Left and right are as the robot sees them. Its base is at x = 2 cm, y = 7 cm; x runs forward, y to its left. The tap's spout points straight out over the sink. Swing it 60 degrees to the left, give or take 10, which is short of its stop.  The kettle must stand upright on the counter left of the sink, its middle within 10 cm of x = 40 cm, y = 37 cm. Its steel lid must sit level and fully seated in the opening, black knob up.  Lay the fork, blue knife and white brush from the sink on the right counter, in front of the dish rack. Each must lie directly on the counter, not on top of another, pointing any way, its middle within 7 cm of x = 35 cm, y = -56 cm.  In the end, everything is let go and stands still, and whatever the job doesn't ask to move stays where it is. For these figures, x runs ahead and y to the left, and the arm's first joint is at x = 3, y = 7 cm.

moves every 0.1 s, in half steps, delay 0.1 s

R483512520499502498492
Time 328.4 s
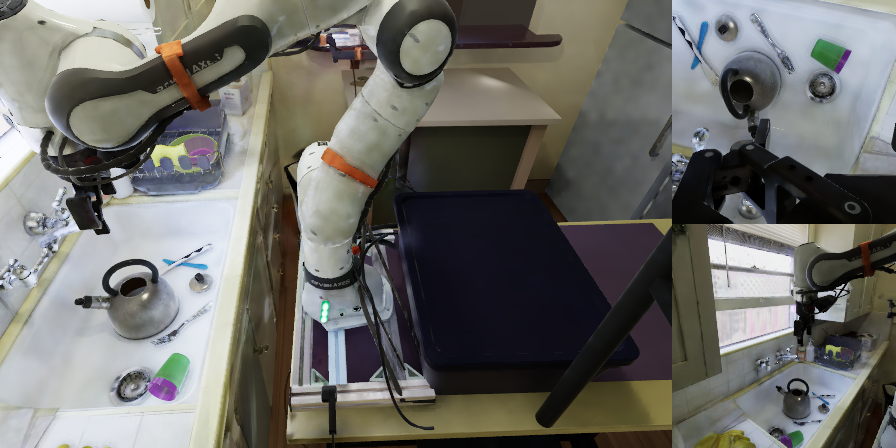C542 R398614385492598517522518404085e520537404

R463524541497504500492
R459528547496506498494
R447534562496506498489
R441536567496504498489
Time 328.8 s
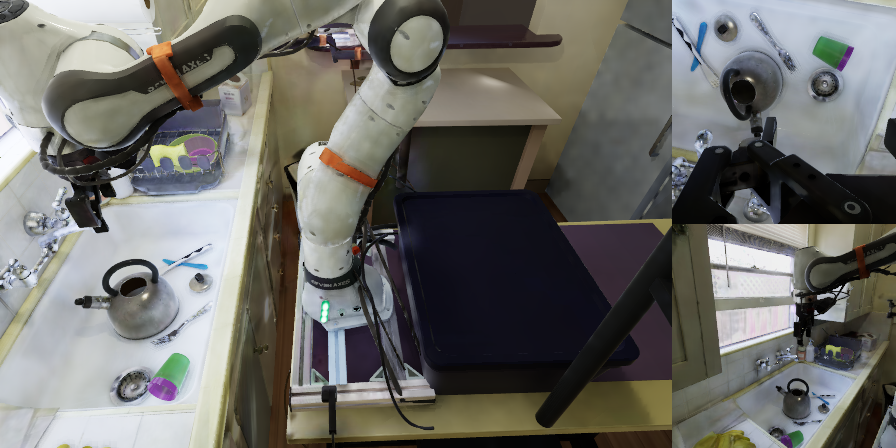C542 R395617389493599515519516403076e517536404

R435538572496504498492
R446528557
R443526557499502498490
R439524558499502498490
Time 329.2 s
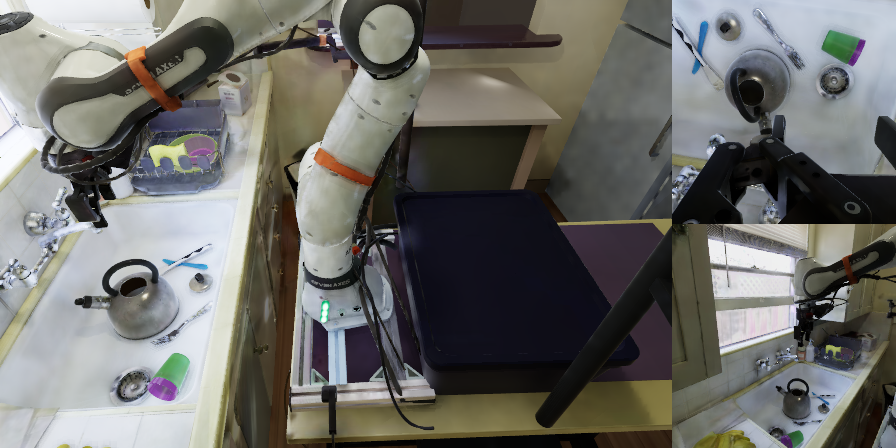C542 R388623398494599512515513402066e510535404

R431526567499502498489
R443520557
R440524560497502497489
R437526562497502497489
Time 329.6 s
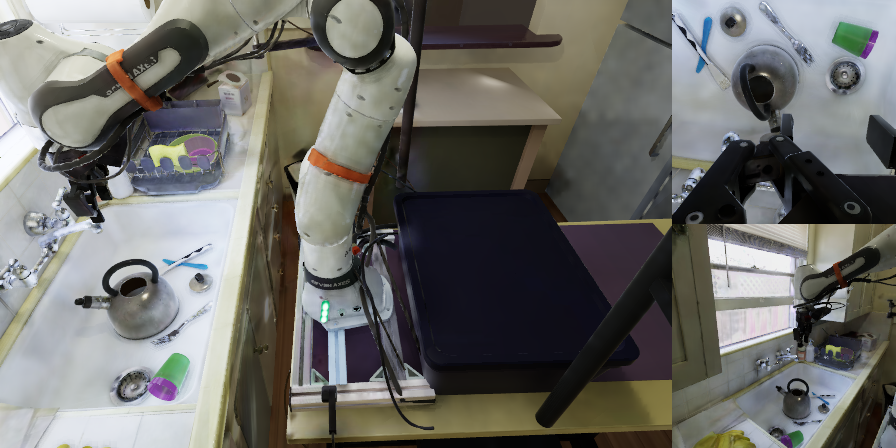C542 R382628406495599511513511401055e502533404

R430528569496504498490
R441522557
R438526559497502497490
R435528559496502498490
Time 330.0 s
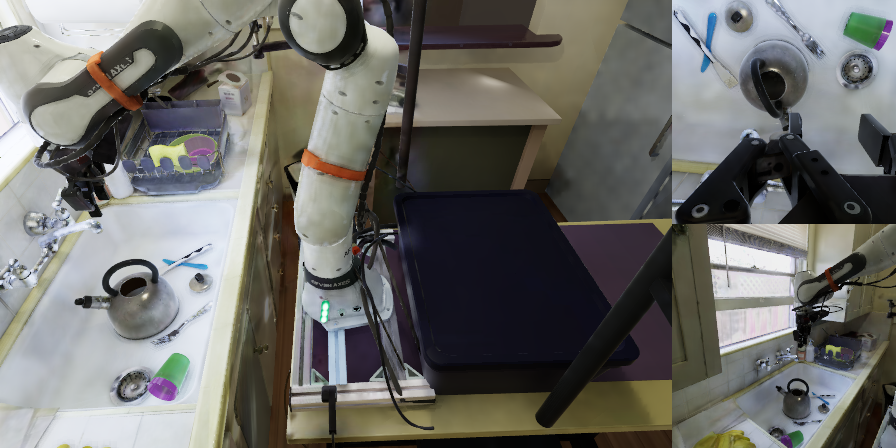C542 R375632414496600509510509401043e493533406

R428530567496504498492
R439524555
R438526557496502498489
R435528556493502498489
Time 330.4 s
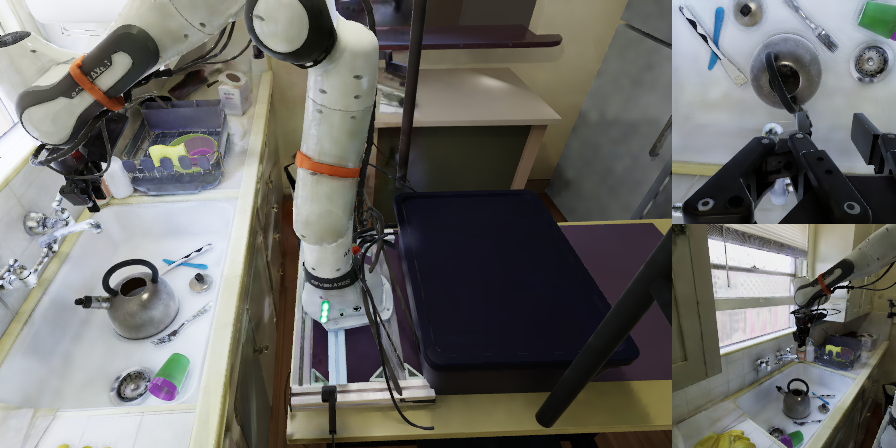C542 R367637422498600508507508401033e483534407

R429530561492504499492
R438524551492504499500
R435528554492504499489
R434530555492504499489
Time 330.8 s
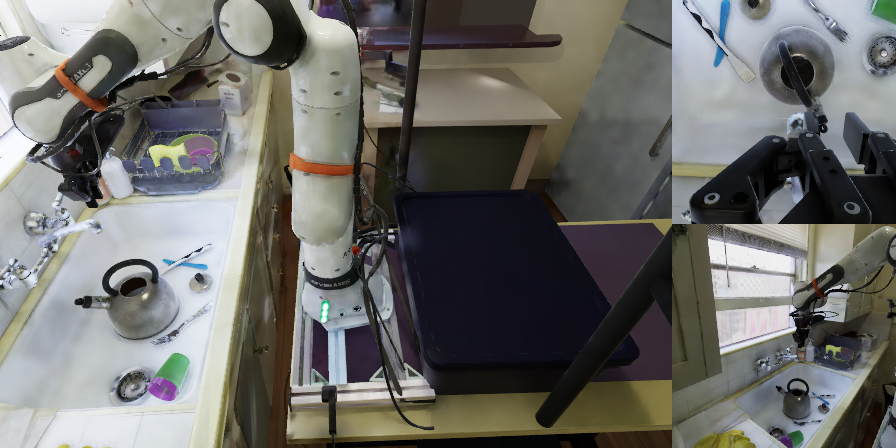C542 R361642430499600506504506400022e474536409

R426532561492504499492
R438524551494504499500
R435530554494504499491
R432534553492504499491
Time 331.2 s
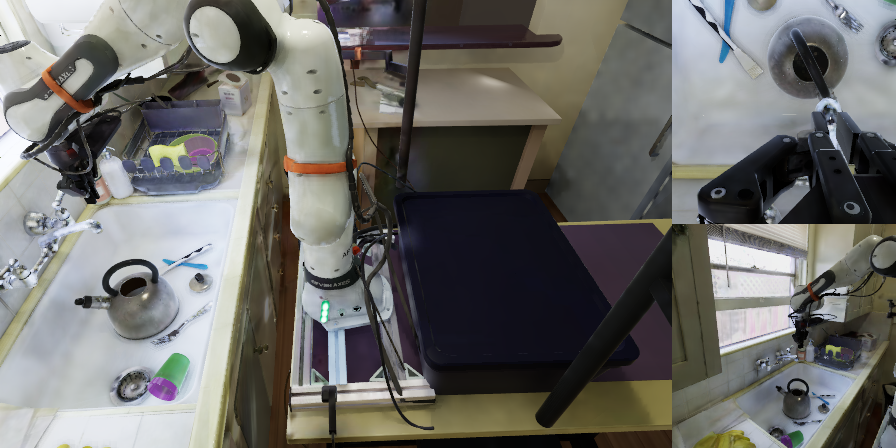C542 R354646438500600504501504400012e464539412

R428538557492504499491
R433558550492508499500
R438574538494510499500
R453560521496506501500
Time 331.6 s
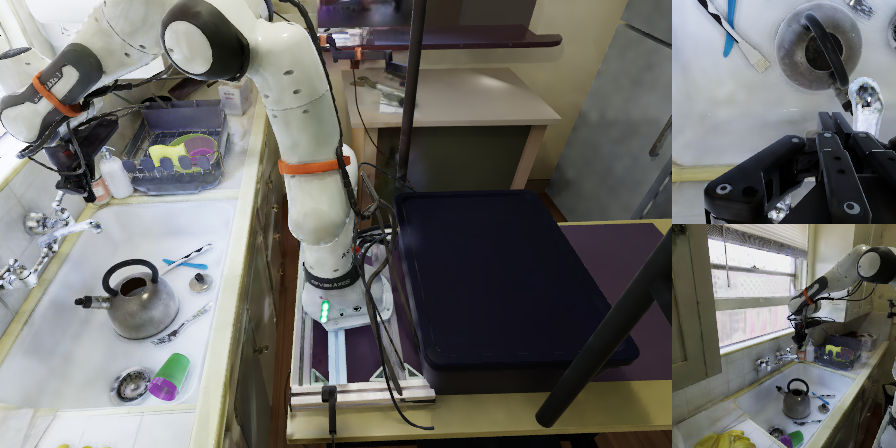C542 R347653445501600502497502400003e455543414

R463560505496508501490
R471560496497510503497
R484544474497516503497
R494532455497520503500
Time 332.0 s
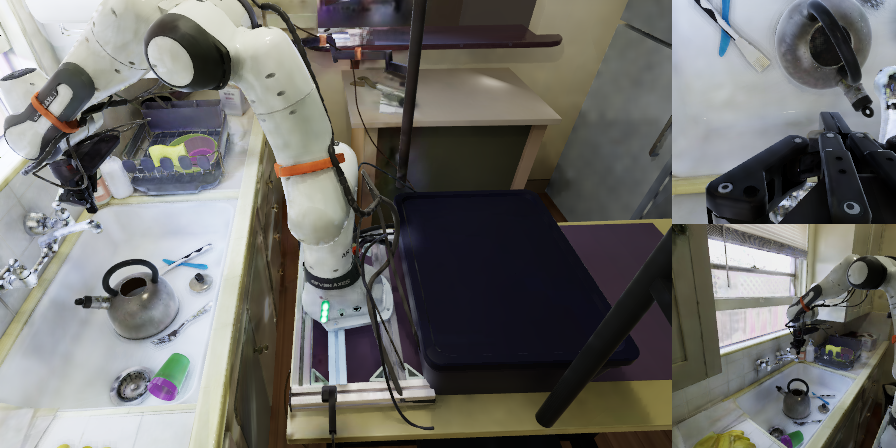C542 R343664447501600501494501400000e448548416

R505514437498530501500
R511502426500538503500
R513494425500548503500
R515490428500554503500
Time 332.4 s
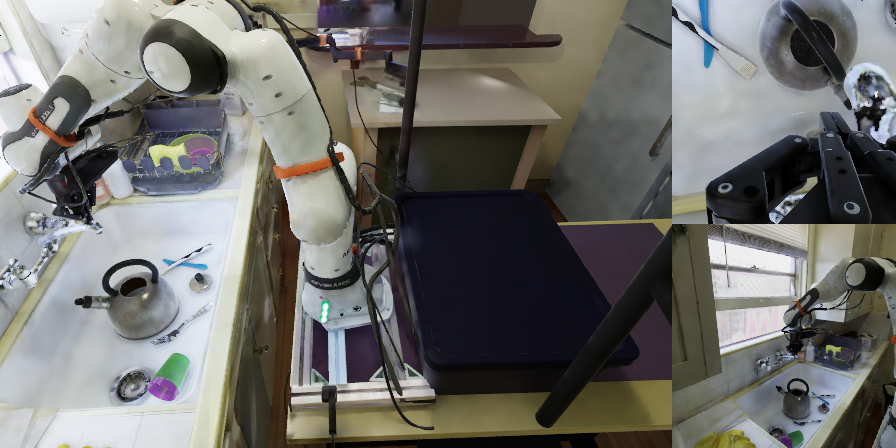C542 R342668439502600500481501402000e446549414

R514486429500558503500
R509486430500558503500
R501486429500558503500
R497486430500560503500
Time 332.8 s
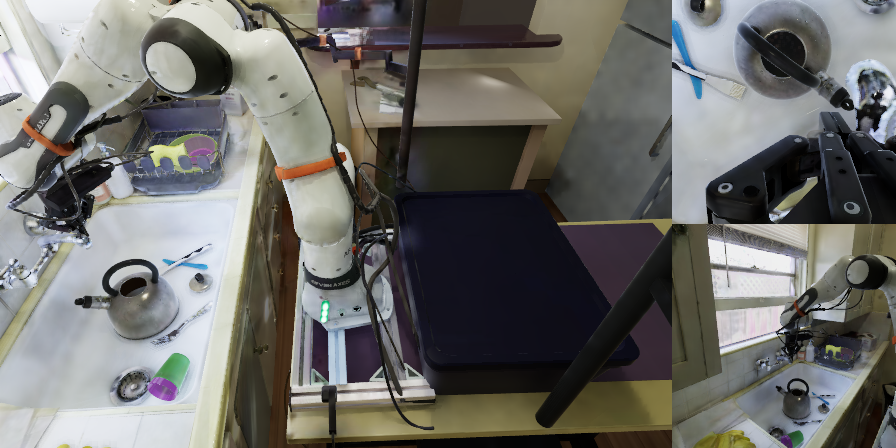C542 R343668428502600500455501411000e447548411

R488486432500560503500
R482486434500560503500
R476488439500556503500
R471488446500552503500
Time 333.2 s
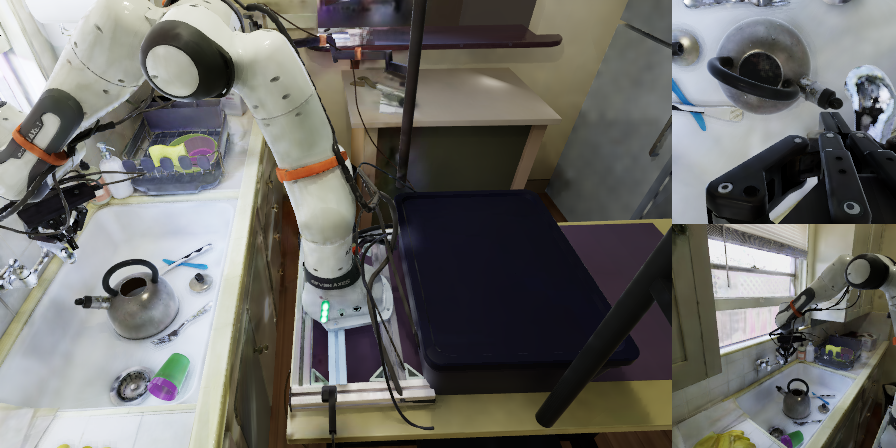C542 R342668419501600501432501427000e447548407

R467490457498544501500
R466492466498538501500
R467494473497532500500
R470496476497528500500
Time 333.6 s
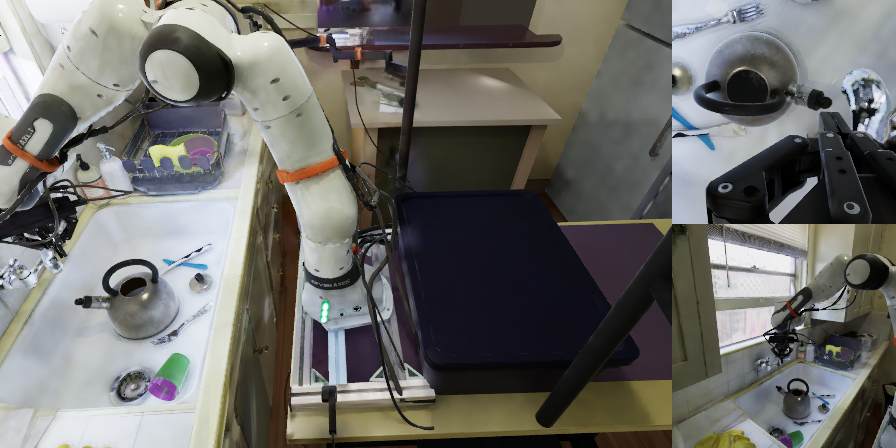C542 R339667412500600501418500442000e446548405

R491498486494536499514
R512498498490546500505
R529500507488554502507
R541502515487556503500
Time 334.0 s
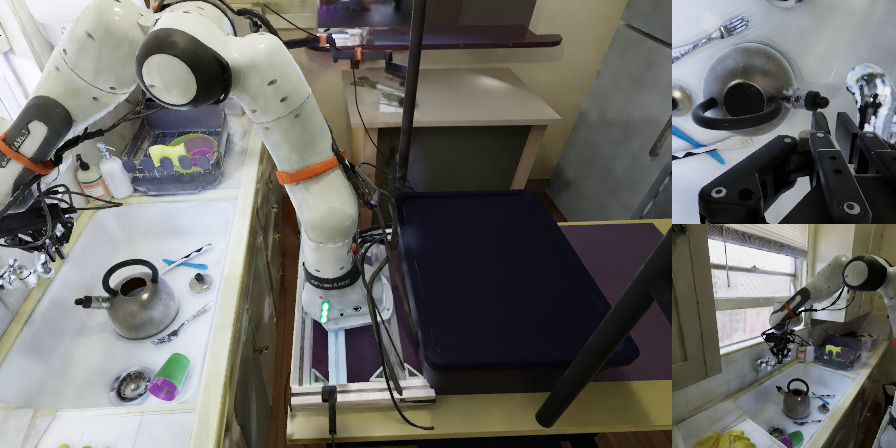C542 R337668411499600499410499457009e446549405

R548504517485558504508
R549502519484558506500
R548504523485560507507
R544508526485560507500
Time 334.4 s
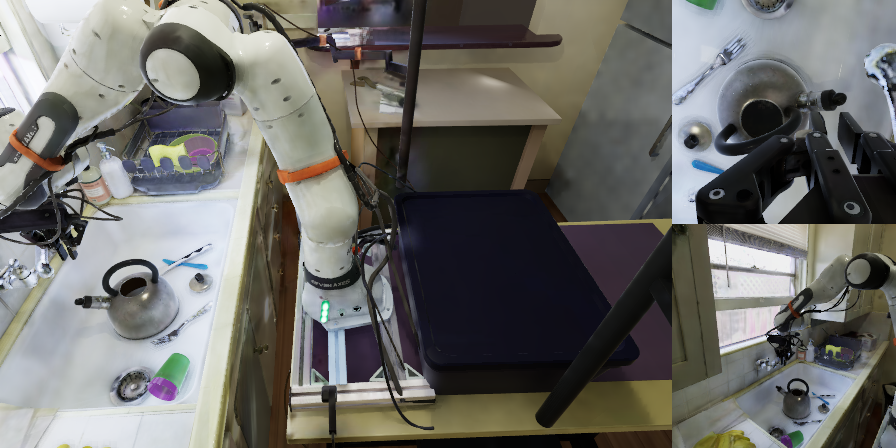C542 R342670414497600493401495484015e448547406

R540512529485560507508
R535516530484560506505
R532516533484560506508
R531518534484558506505
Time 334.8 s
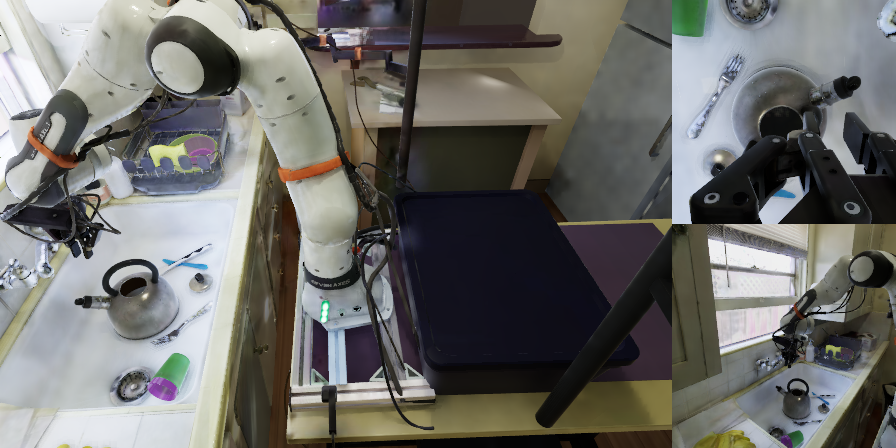C542 R346674419491599489401493513024e450546407

R530518533485558507508
R530518533487558506505
R528516534487560506507
R527516532485560504500
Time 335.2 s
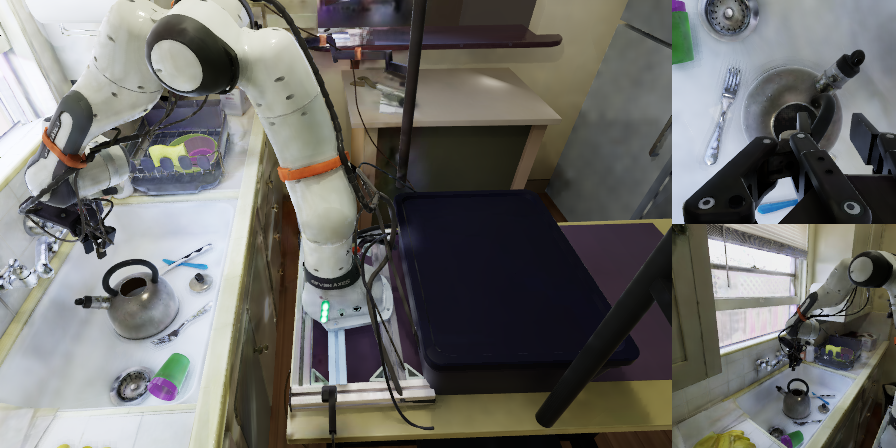C542 R349679425485598486409492540033e450546408

R525516534484560506508
R527518535485558507500
R519510526488542505500
R518512522490540503505
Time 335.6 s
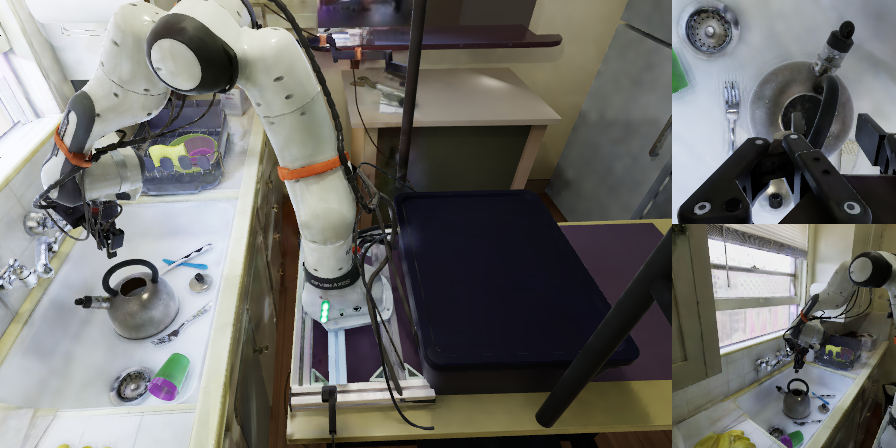C542 R352683430478596485423493564041e450546409

R511510517490538503505
R510512515491538505500
R509508511493528504500
R508508509494524502500
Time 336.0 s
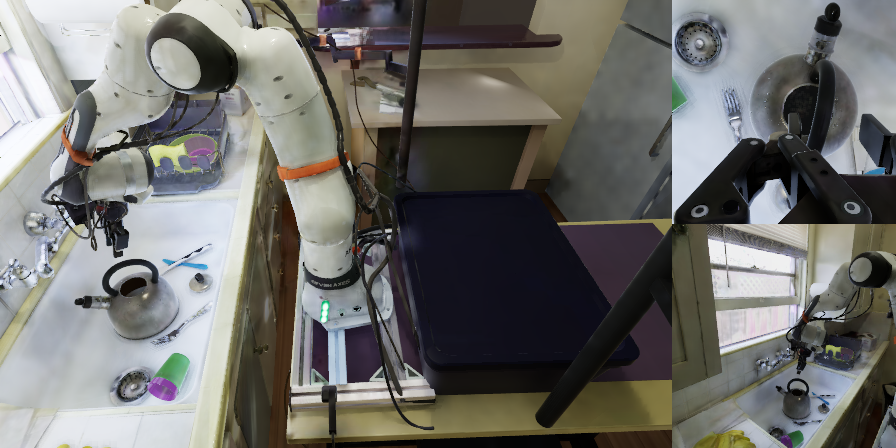C542 R354685433475596485435495576046e450546410

R505508509494524502500
R505508512493524504500
R505510512493526504500
R506512513493526504500
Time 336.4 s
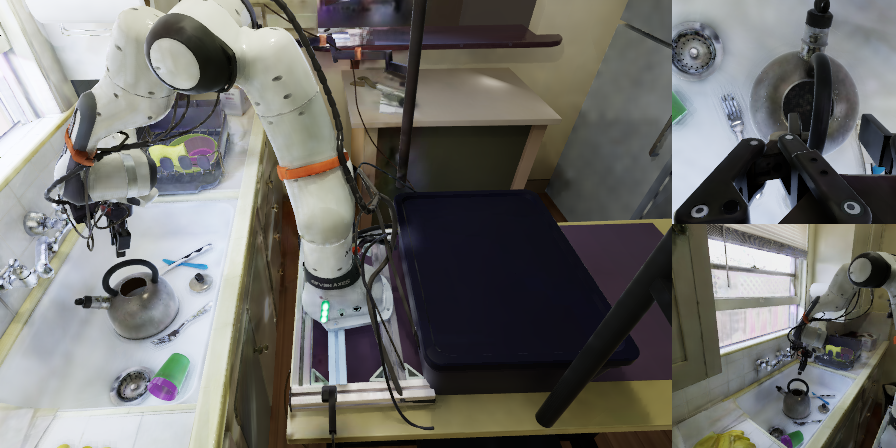C542 R355686435472595486443496582046e450546411

R505508509494520502500
R503504503497512503500
R500500500498508501500
R499498498498506501500
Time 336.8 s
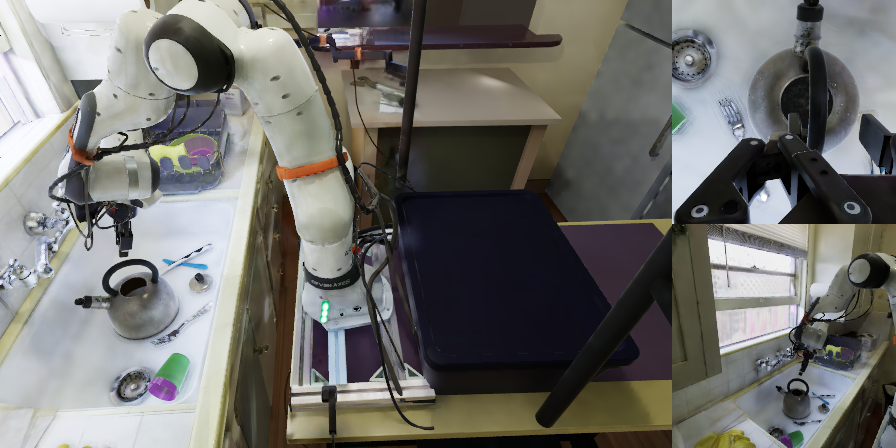C542 R356688437471595486449497586046e449546411

R499498498498506501500
R499498498498506501500
hold
hold
